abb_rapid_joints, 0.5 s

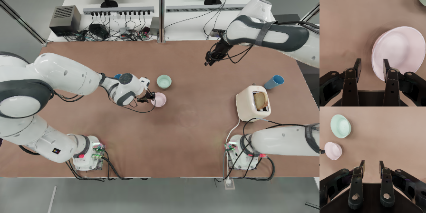R joints 2 -5 16 -124 20 120 -5, 476 -287 285, -7 27 -96, 26 -93 -28, 30. L joints -27 16 -24 -143 0 173 -64, 321 98 68, 8 -27 -96, 26 -93 28, 36. Camera -52 19 932, 35 1 -94, 0 -100 -1
T_ROB_R: MoveAbsJ [2.4,-5.0,16.4,-123.9,20.3,119.8,-5.0], vmax, fine, tool0;
T_ROB_R: g_MoveTo 30.2;
T_ROB_L: MoveAbsJ [-27.1,15.8,-24.3,-143.2,-0.1,173.2,-63.9], vmax, fine, tool0;
T_ROB_L: g_MoveTo 35.9;

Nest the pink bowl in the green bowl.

T_ROB_R: g_MoveTo 29.4;
T_ROB_L: MoveAbsJ [-30.4,20.2,-20.9,-141.2,1.6,175.5,-65.2], vmax, fine, tool0;
T_ROB_L: g_MoveTo 36.2;
